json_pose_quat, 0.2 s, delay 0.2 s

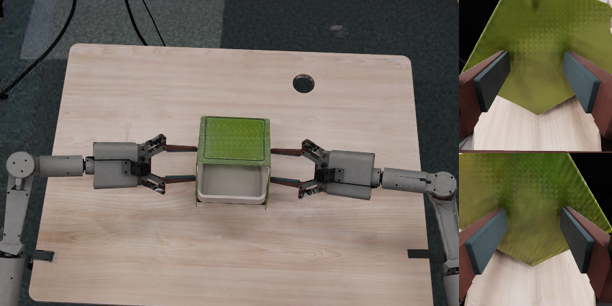R 516 -90 97, 18 95 -25, 83 -1 55, 50. L 512 77 102, 16 -95 -25, -83 1 -56, 51. Camera 64 -17 1205, 39 2 -92, 4 -100 0
{"right": {"position": [0.516, -0.090, 0.097], "rotation": [0.230, -0.431, -0.663, -0.567], "gripper": 0.050}, "left": {"position": [0.512, 0.077, 0.102], "rotation": [0.235, 0.423, -0.669, 0.564], "gripper": 0.051}}

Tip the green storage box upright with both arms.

{"right": {"position": [0.521, -0.088, 0.078], "rotation": [0.166, -0.369, -0.684, -0.607]}, "left": {"position": [0.516, 0.075, 0.080], "rotation": [0.169, 0.365, -0.687, 0.605], "gripper": 0.050}}
